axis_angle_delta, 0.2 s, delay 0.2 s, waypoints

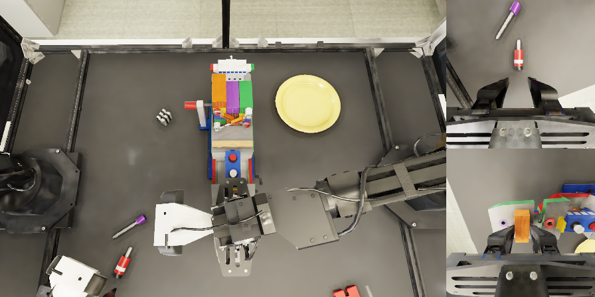R -98 -10 145, 0 1 -100, 100 1 0, 26. L -215 262 61, 31 -13 -94, -39 -92 0, 37. Camera -119 9 684, 32 0 -95, -1 -100 -1

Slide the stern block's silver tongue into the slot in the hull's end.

right position: 0.4 0.0 0.0; rotation: -0.53 0.16 -0.83 0.8; gripper: 0.0
left position: 0.0 0.1 -0.1; rotation: 0.16 -0.81 -0.56 0.4; gripper: 3.6
